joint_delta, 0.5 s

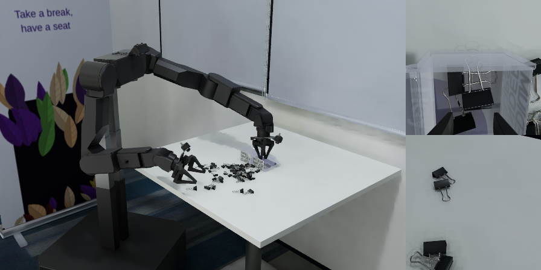R joints 4 5 -1 -105 -5 0 32, 447 -230 69, 94 0 -34, 0 -100 0, 99. L joints 71 -6 -88 24 86 -17 -64, 635 93 49, 8 -21 -97, -55 -83 14, 28. Camera 987 -1670 802, -32 88 -34, 94 34 0

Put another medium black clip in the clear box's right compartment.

R496499501500501500503500 L532439503639501533462501
